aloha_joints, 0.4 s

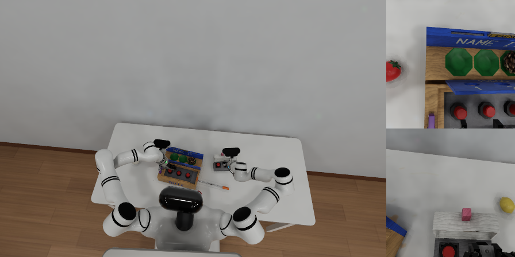R joints 49 66 17 99 36 -43 -97, 416 -242 110, 49 5 -87, 9 -100 0, 22. L joints -63 -76 146 89 98 59 -229, 344 114 136, 8 -22 -97, -21 -96 20, 42. Camera -112 -28 1396, 51 1 -86, 4 -100 1
[-1.103, -1.326, 2.556, 1.553, 1.703, 1.029, -4.004, 0.69, 0.861, 1.159, 0.299, 1.735, 0.632, -0.750, -1.701, 0.35]

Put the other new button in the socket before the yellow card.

[-0.929, -1.227, 2.462, 1.599, 1.554, 0.937, -3.827, 0.70, 0.838, 1.014, 0.356, 1.864, 0.704, -0.661, -1.688, 0.18]
